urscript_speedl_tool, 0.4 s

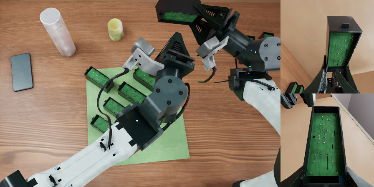R 131 492 387, -83 -30 47, 35 -94 3, 40. L 85 496 317, 20 1 98, 33 -94 -6, 4. Camera 863, 0 94 35, 100 -1 0

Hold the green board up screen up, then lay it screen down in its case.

speedl(in_tool([0.000, 0.000, 0.000, 0.00, 0.00, 0.00]), a=5) # right
rq_move(176) # right
speedl(in_tool([0.001, 0.002, -0.002, -0.01, 0.00, 0.01]), a=5) # left
rq_move(248) # left
